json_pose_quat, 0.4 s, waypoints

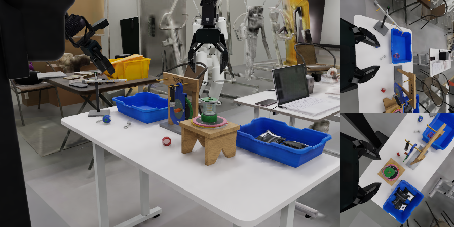R 457 -255 315, 4 4 -100, 58 -81 0, 86. L 361 247 267, 55 -5 -84, -7 -100 1, 75. Camera -436 -1059 540, 64 71 -30, 75 -67 -1
{"right": {"position": [0.457, -0.255, 0.315], "rotation": [0.011, -0.951, -0.307, -0.027], "gripper": 0.086}, "left": {"position": [0.361, 0.247, 0.267], "rotation": [0.014, 0.957, -0.035, 0.287], "gripper": 0.075}}

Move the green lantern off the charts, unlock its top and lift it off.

{"right": {"position": [0.459, -0.254, 0.307], "rotation": [0.010, -0.859, -0.511, -0.021]}, "left": {"rotation": [0.013, 0.957, -0.035, 0.287], "gripper": 0.074}}
